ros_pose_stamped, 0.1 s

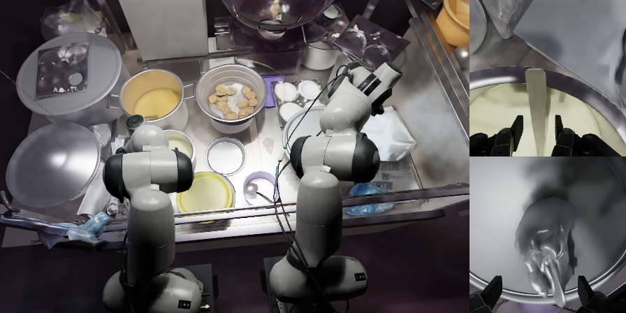R 562 -495 282, -19 33 -93, -86 -51 0, 89. L 578 349 121, -5 7 -100, 78 62 0, 42. Camera 45 -11 1347, 39 -3 -92, -10 -100 -1
right_pose: {position: {x: 0.5624, y: -0.4947, z: 0.2820}, orientation: {x: -0.852, y: 0.487, z: 0.167, w: 0.096}}
right_gripper: {position: 0.0892}
left_pose: {position: {x: 0.5776, y: 0.3486, z: 0.1210}, orientation: {x: -0.433, y: -0.900, z: -0.020, w: 0.039}}
left_gripper: {position: 0.0420}

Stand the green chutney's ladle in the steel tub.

right_pose: {position: {x: 0.5624, y: -0.4945, z: 0.2820}, orientation: {x: -0.852, y: 0.487, z: 0.167, w: 0.097}}
right_gripper: {position: 0.0891}
left_pose: {position: {x: 0.5776, y: 0.3486, z: 0.1210}, orientation: {x: -0.433, y: -0.900, z: -0.020, w: 0.038}}
left_gripper: {position: 0.0021}
